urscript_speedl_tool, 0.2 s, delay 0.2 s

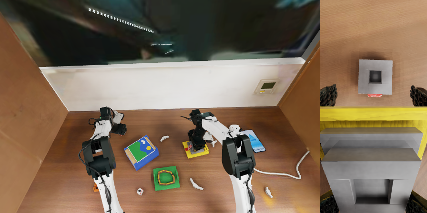R 173 832 470, -15 99 -4, 22 -1 -97, 60. L -289 825 592, 13 87 48, 96 1 -28, 71. Camera 882, -2 72 69, 100 3 0

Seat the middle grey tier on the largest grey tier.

speedl(in_tool([0.000, 0.004, 0.001, 0.00, 0.00, 0.00]), a=5) # right
rq_move(115) # right
speedl(in_tool([0.000, 0.000, 0.000, 0.00, 0.00, 0.00]), a=5) # left
rq_move(49) # left
